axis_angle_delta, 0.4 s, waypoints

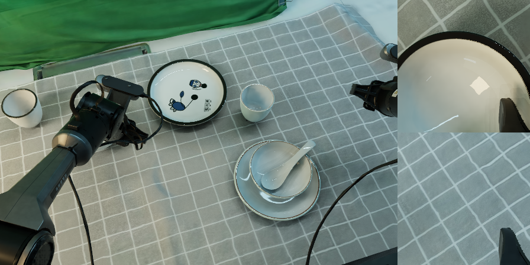R 333 -428 134, 57 -22 -79, -49 -86 -11, 27. L 441 90 50, 38 -1 -92, -51 -84 -20, 25. Camera 11 26 766, 47 -13 -88, -26 -97 0

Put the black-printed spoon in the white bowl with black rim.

right position: 0.0 0.0 0.0; rotation: 0.55 -0.73 -0.42 0.1; gripper: 2.6
left position: -3.3 9.3 4.2; rotation: 0.07 0.86 -0.51 10.6; gripper: 2.6
